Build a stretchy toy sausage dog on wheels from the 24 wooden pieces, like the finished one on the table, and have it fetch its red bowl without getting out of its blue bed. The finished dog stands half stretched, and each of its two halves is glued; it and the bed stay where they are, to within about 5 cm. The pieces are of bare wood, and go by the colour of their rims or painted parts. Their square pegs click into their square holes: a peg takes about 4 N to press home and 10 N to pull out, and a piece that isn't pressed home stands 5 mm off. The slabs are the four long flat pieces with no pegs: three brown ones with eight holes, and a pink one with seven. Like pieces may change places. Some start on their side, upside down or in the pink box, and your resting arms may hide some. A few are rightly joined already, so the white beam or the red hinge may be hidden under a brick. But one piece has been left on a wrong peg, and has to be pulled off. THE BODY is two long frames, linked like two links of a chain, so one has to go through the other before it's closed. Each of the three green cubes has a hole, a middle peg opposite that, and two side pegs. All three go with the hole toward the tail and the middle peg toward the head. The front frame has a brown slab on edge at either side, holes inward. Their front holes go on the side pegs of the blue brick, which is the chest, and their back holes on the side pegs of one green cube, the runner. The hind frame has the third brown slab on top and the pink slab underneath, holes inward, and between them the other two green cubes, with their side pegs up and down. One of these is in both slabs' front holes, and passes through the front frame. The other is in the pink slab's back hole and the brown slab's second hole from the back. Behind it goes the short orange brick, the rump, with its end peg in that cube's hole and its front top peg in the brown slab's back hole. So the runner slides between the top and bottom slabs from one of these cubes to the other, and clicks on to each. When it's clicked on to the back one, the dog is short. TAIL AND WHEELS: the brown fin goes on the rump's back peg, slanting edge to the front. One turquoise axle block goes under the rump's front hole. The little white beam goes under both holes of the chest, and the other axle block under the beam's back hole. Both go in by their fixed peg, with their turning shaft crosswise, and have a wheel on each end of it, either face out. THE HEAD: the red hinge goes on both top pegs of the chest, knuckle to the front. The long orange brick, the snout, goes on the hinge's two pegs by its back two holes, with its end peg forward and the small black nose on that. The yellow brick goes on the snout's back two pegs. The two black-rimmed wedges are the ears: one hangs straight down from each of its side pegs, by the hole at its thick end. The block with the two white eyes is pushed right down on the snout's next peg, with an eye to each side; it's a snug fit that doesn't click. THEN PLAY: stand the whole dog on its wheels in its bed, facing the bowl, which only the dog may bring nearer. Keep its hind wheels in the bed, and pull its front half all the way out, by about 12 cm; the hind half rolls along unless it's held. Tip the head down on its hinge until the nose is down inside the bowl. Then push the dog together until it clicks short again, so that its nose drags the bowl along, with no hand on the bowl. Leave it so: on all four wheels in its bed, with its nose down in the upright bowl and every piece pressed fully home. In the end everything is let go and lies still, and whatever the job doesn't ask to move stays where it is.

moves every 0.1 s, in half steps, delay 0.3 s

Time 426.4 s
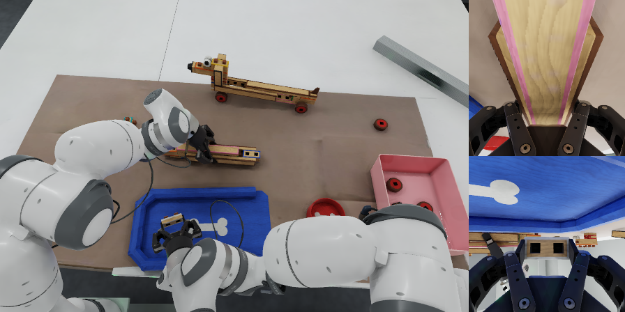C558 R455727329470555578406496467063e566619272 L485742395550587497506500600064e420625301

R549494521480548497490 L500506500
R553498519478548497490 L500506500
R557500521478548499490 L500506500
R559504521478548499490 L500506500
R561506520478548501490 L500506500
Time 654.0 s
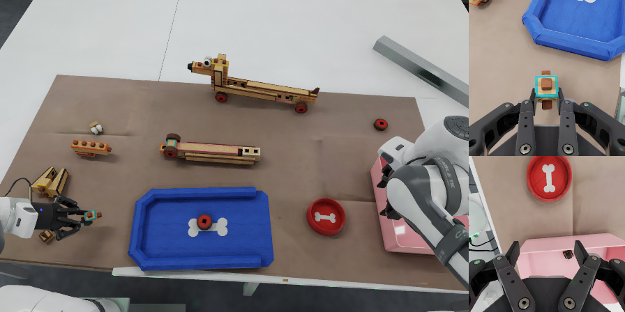C558 R605697332500600499515501599081e610615213 L390727328558579522533503405031e364642200

L582506501490520533490
L580514501490520535490
L566518502492518533490
L572524504490520537490e476428604
L577524510490520539490e487412627
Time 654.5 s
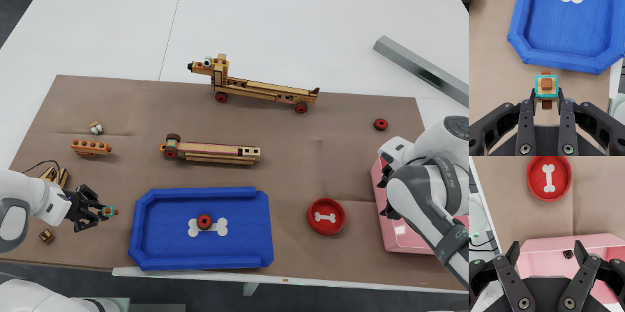C558 R605697332500600499515501599081e610615213 L405721329542590513520504402031e360641204

L567522514490518537490
L573518520490520541490
L577518524490522543490
L568520524492520539490
L575520524490522541490
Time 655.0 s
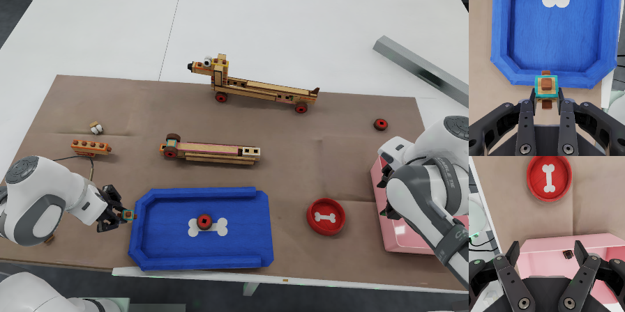C558 R605697332500600499515501599081e610615213 L420721327528596505508503400031e356633216

L583520521490522543490
L575520518490520539490
L585518517490520541490
L591520515488522541490
L583520513488518537490
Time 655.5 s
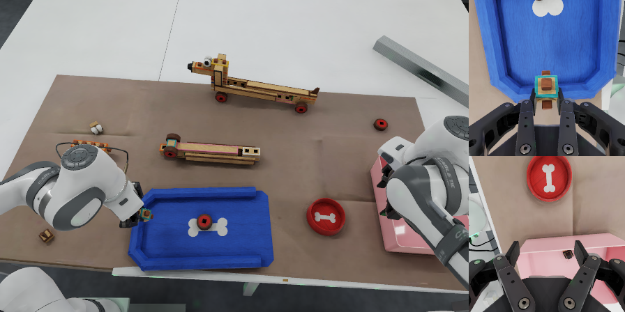C558 R605697332500600499515501599081e610615213 L431721328510599501497501400031e360622232

L593522513488520539490
L599524512488520541490
L591524511490518537490
L599526510488520539490
L603528510488520541490
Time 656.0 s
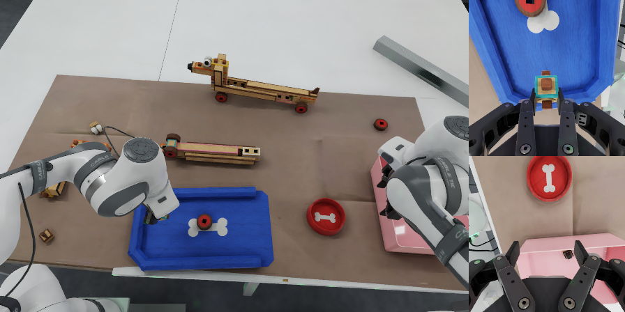C558 R605697332500600499515501599081e610615213 L445720330488599497485495401031e377612249

L593528509490518537490
L601532510490520539490
L599534508490520539490
L589536509492518537490
L579546511494518534490
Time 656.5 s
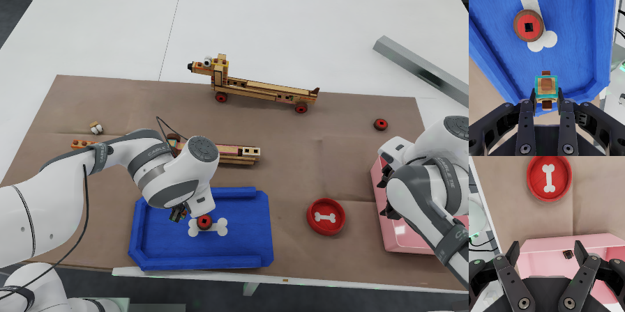C558 R605697332500600499515501599081e610615213 L459719331469595495476487404031e396609262

L565556512494518530490
L553560513496516528490
L541556512497516524490
L529554512499514520490
L521552511501512516490
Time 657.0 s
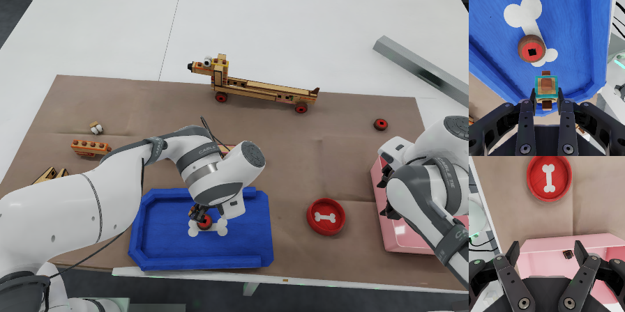C558 R605697332500600499515501599081e610615213 L471720331454588493471478407031e413612270

L515552509501512512490
L510552507503510510490
L510554507503510510490
L510554507503510510490
L512552507502510508490
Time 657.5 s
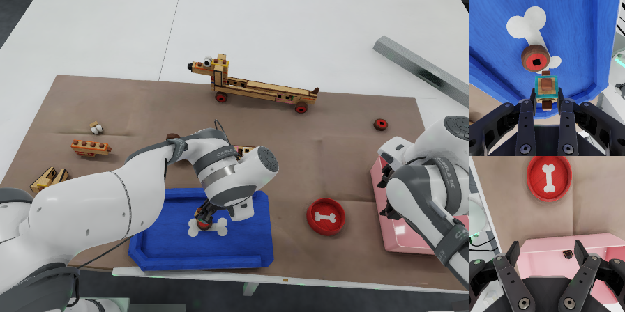C558 R605697332500600499515501599081e610615213 L475724331449586493471475408031e421614274

L512550507502510508490
L513546509502510508490
L512544507504510508490
L513544509504510508490
L513542509504510508490
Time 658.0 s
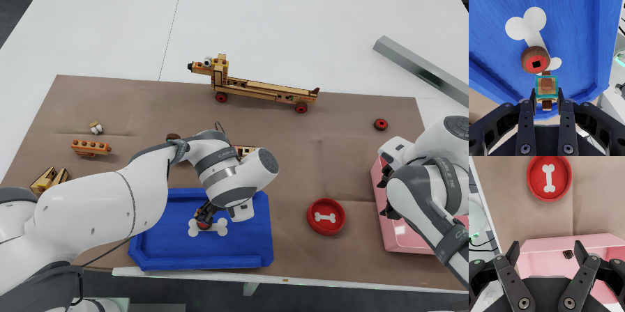C558 R605697332500600499515501599081e610615213 L474726331448585492471474408031e422615275

L512540505502508506490
L508532502500506506490
L504518502
L502504504
L500494504
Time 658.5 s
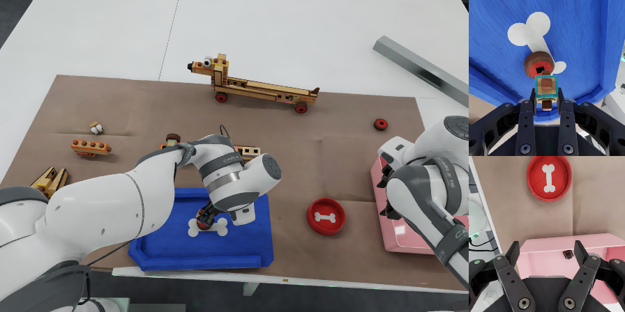C558 R605697332500600499515501599081e610615213 L476730332446584495468474409031e424616275

L498494502
L496494502
L496494500
L496496500
L498496498
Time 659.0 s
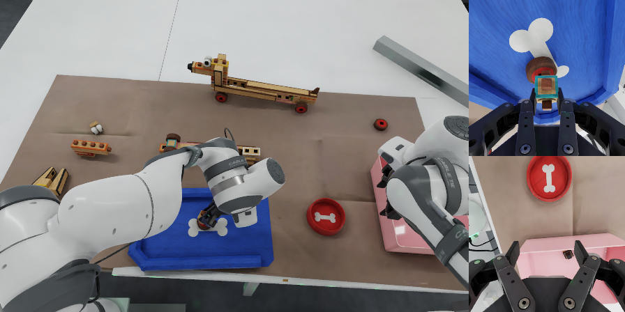C558 R605697332500600499515501599081e610615213 L476732332445583496467474409031e427617276

L498496496
L498496496
L498496496
L498496496
L498496496
L498496496
L498496496
L498498496
L498500496
L498502496
L496502494
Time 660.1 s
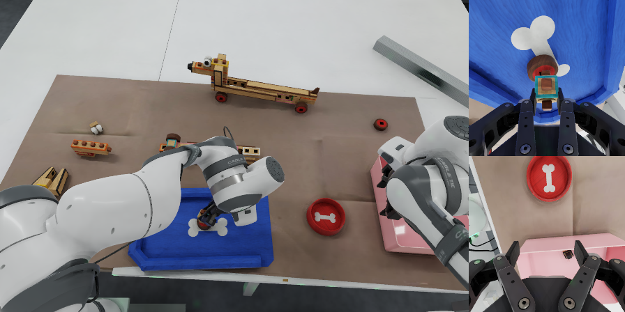C558 R605697332500600499515501599081e610615213 L476731333445583496467474409031e426617276

L496502496
L498502496
L498502496
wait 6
L502504500
L502506500
L502510500
L502512500
L504512500
L504514502
L506514502
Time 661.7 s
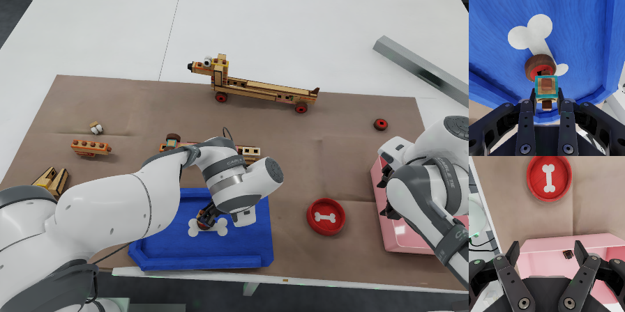C558 R605697332500600499515501599081e610615213 L475732332445583496467474409031e426617276

L508516504
L508516504
L508516504
L508516504
L508516504
L508516504
L508516504
L508516504
L508516504
L508516504
L506510504
L506504506
L502504508
L498504508
L495504512
L491504517
L489506519
L487506521
L487506521
L489506523
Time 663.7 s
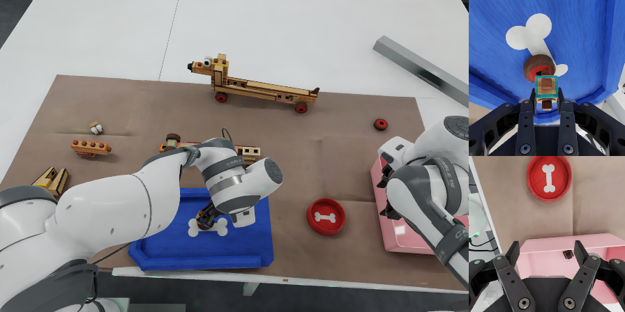C558 R605697332500600499515501599081e610615213 L475732332445583496468474409031e426617276

L491506525
L493506524
L496506526
L498506526
L497506524
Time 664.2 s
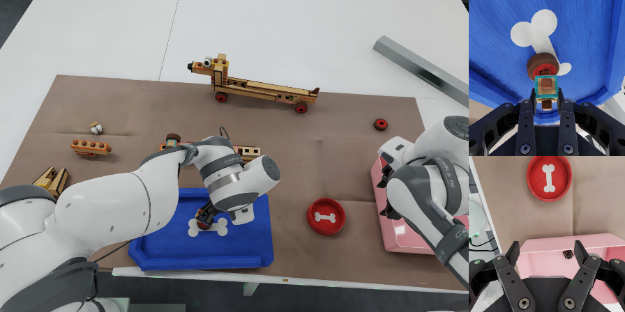C558 R605697332500600499515501599081e610615213 L474732334445584495468474409031e426617277

L497504522
L497504520
L499504520
L499504520
L499504518
L501504516
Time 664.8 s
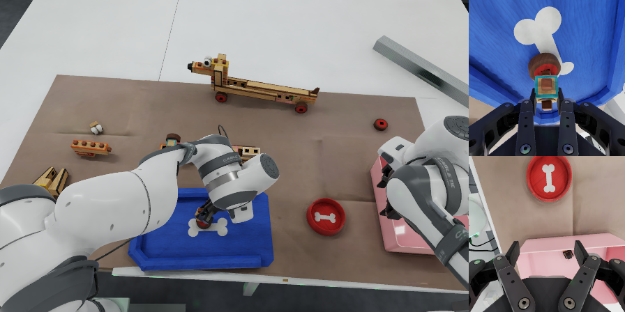C558 R605697332500600499515501599081e610615213 L474733335446584495469475408031e426617277

L501504514
L501504512
L501504510
L500504508
L500504506
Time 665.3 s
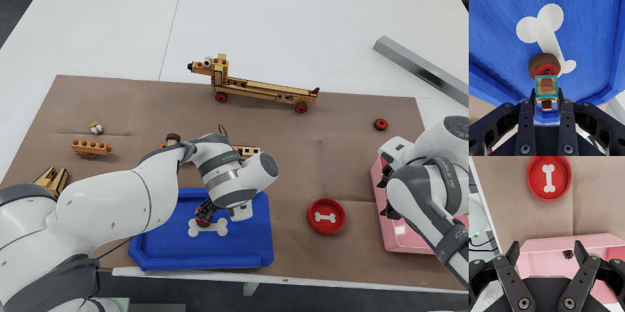C558 R605697332500600499515501599081e610615213 L474733336446584495468474409031e426617277

L500504504
L500504504
L500504504
L500502498510500505490
L502502492519500511490
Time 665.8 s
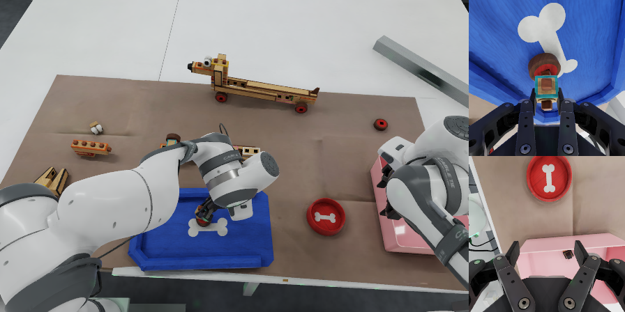C558 R605697332500600499515501599081e610615213 L474733337445584496467474409031e426617277

L503502488519498509490
L505502480525496511490
L505504478529496512490
L505504478529496512490
L505504476527496512490
L503504476525496511490
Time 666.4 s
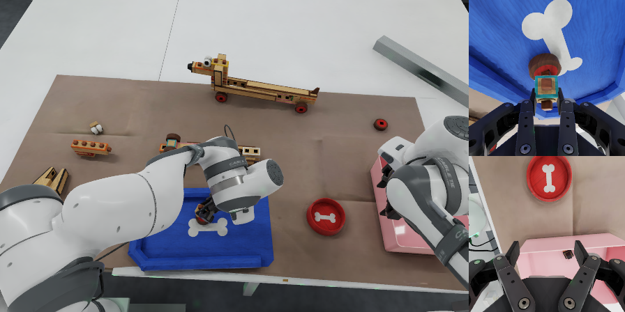C558 R605697332500600499515501599081e610615213 L474733338441581504467480408031e428618277

L503504476523496509490
L501504478520496507490
L501504478520496507490
L499502478518496507490
L499502478518496507490
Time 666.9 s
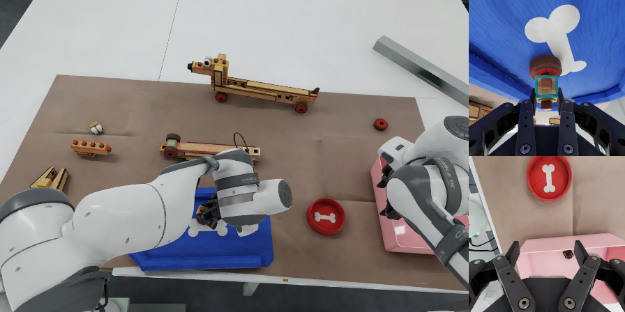C558 R605697332500600499515501599081e610615213 L475733337435575515467491406031e431619275

L499502478518496505490
L499502478516494505490
L499502480512494503490
L497500480510496501490
L497500480506496502490
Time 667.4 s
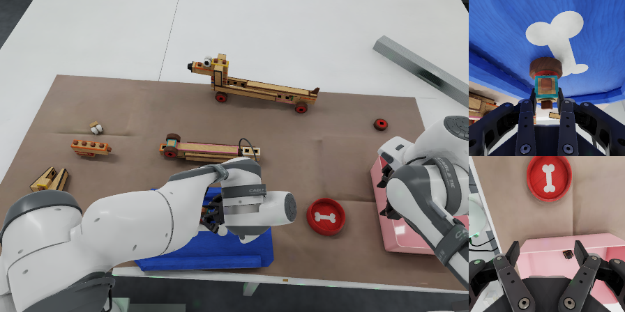C558 R605697332500600499515501599081e610615213 L475734336432570521468498405031e433619275

L497498480506496500490
L497498480506496500490
L497500482
L497500484
L495500488
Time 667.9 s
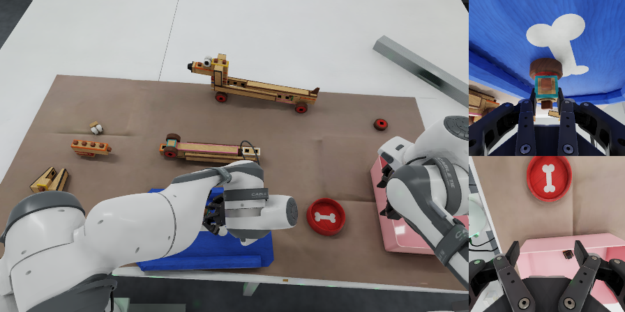C558 R605697332500600499515501599081e610615213 L475734336431569523468500405031e433620274

L496502492
L496502494
L496502494
L496502494
L496508494
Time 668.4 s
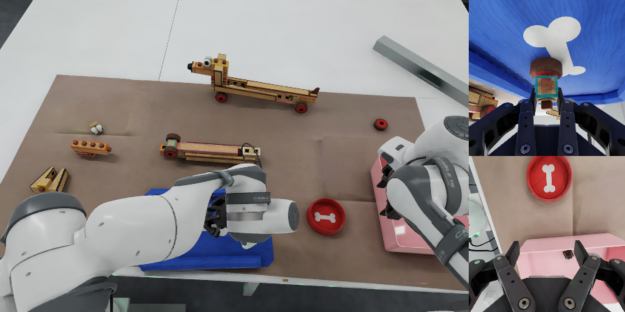C558 R605697332500600499515501599081e610615213 L476733334431568524469503405031e434620274

L496514494496500498490
L496520494494500498490
L496522496494500496490
L496522496492500494490
L496522496490500493490
L494522496489500491490
L494522496489500489490
L496522496492500492490
L496522494494500494490
L496522496492500496490
L496522496490500497490
L496522496490500497490
L496522496490500497490
L496522496490500497490
L496522496490500497490
L496522496490500497490
L496522496490500497490
L496522496490500497490
L496522496490500497490
L494524494488500495490
L494528494486500495490
L494528494482500493490
L494528494480500493490
L494528496478498493490
L494526496475498491490
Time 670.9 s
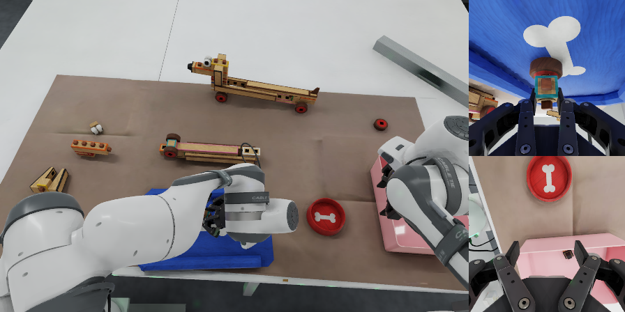C558 R605697332500600499515501599081e610615213 L476733334432569524469503405031e433619274

L494524496480498493490
L496520496482498495490
L496520496488498497490
L496520494490498497490
L498520494490498497490
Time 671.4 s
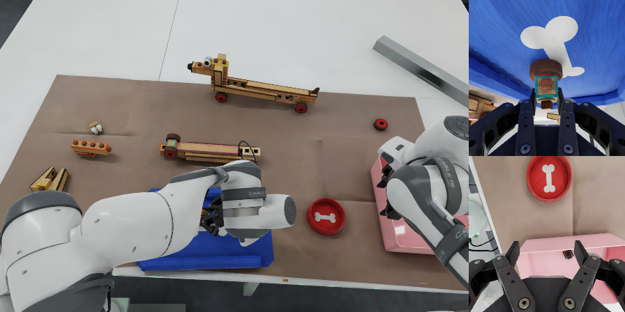C558 R605697332500600499515501599081e610615213 L475734334433571521468498405031e432619274

L498520494490498497490
L496520494490498497490
L496520494490498497490
L496520494490498497490
L496520494490498497490
L496520494490498497490
L496520494490498497490
L498510498496498498490
L500500500500500500490
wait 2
L500500500500500500516
L498500500500500500516
L498500500500500500516
L500500502500500500511
L504496504
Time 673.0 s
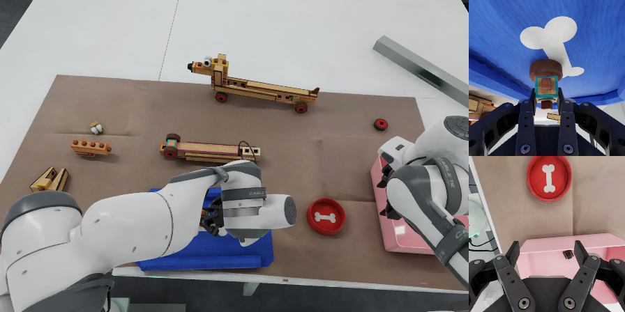C558 R605697332500600499515501599081e610615213 L475734334433571521468498405033e432619274

L506494506
L506494508
L506494506
L504494506
L504494506
L502496504
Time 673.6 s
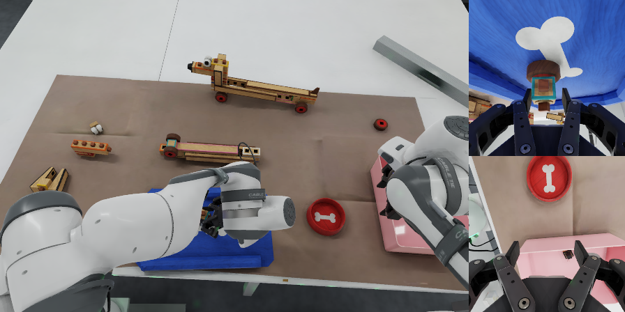C558 R604697332500600499515501599081e610615213 L474735334432571521468497405047e432619274

L500498504
hold
L498494502493500486500
L502488500490500473500
L500486498484500459500
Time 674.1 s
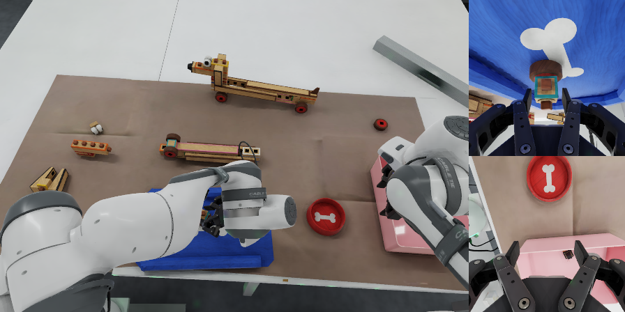C558 R604697332500600499515501599081e610615213 L475735334433571521468498405047e432619274

L489486489479500453500
L481488483477500449500
L477492479477500449500
L479498477479502447500
L481500477479502449500
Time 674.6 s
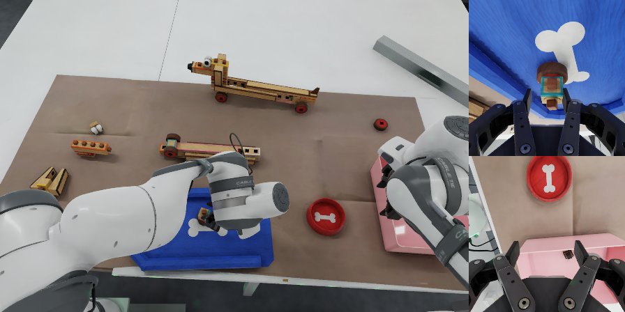C558 R604697332500600499515501599081e610615213 L478734337446582518469500405047e425616273

L483502477479502449500
L485502477481502449500
L487502479481502447500
L487500479481502447500
L487498479481502449500
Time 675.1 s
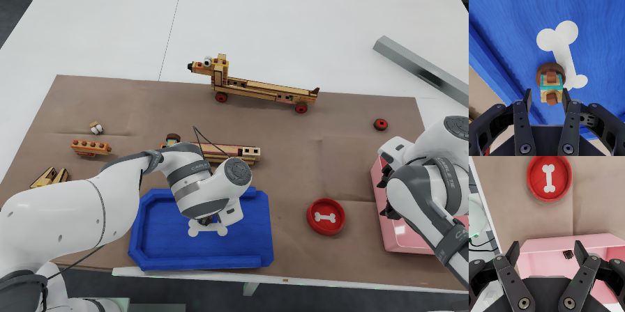C558 R604697332500600499515501599081e610615213 L477733337471595508469499405047e411611270

L487498481483502449500
L489496481485502449500
L491498480485502447500
L493496478485502447500
L495496478485502447500
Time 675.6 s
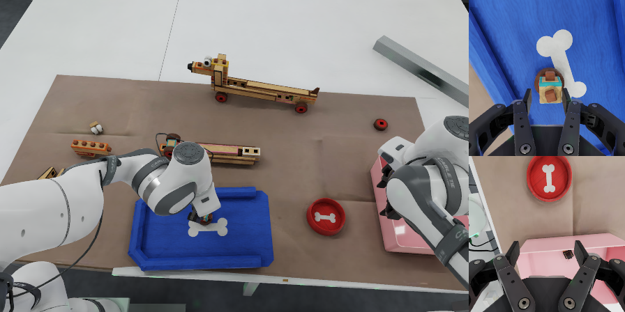C558 R604697332500600499515501599081e610615213 L476734337505600496469498405047e399609267

L499494478485502449500
L501494480485502449500
L505494482487502447500
L505496482487502447500
L509500479487502449500
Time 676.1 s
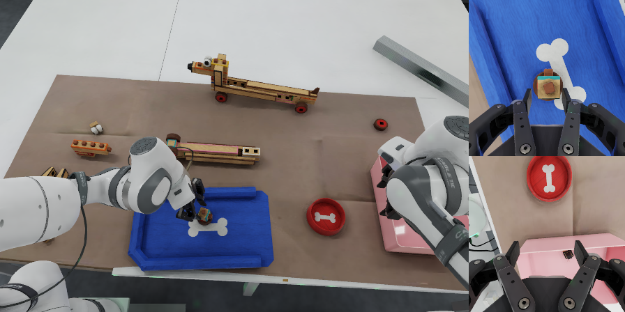C558 R604697332500600499515501599081e610615213 L475735337532594488469498405047e393609266

L511502479487502451500
L513502483490502461500
L511502489495502476500
L510504493497502488500
L512502495500502494500
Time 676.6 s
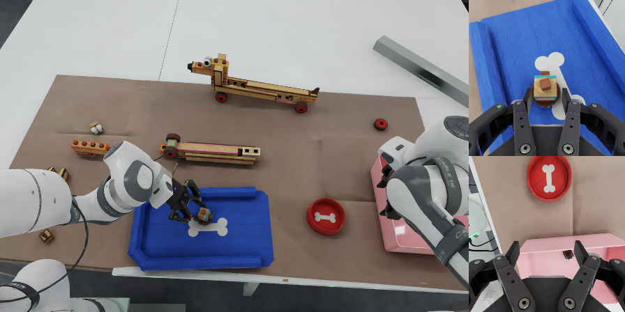C558 R604697332500600499515501599081e610615213 L475735335561576479469499405047e389610270

L510500495
L508500498
L506502500
hold
hold
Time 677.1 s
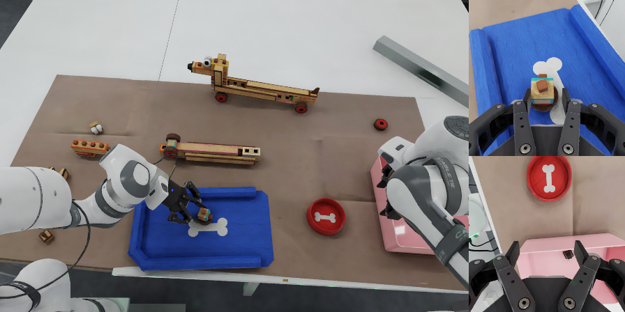C558 R604697332500600499515501599081e610615213 L476735334566572478469499405047e389610271

hold
L502498504
L502496504
hold
hold
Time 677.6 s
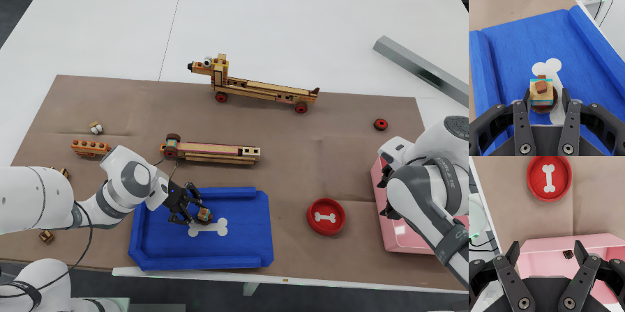C558 R604697332500600499515501599081e610615213 L476736334567571478468500405047e390610272

L500500500498500500460
L498500498498500500460
L498502500500500500460
L498502500500500500468
L498502500500500500468
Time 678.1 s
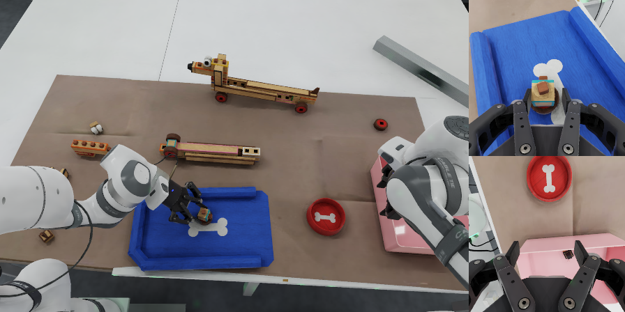C558 R604697332500600499515501599081e610615213 L476735334567571477468500405039e390610272

L498502500500500500468
hold
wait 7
R470504500502502504474 L500476500
R440508501502502508474 L500452500
R432510502502504508475 L500444500
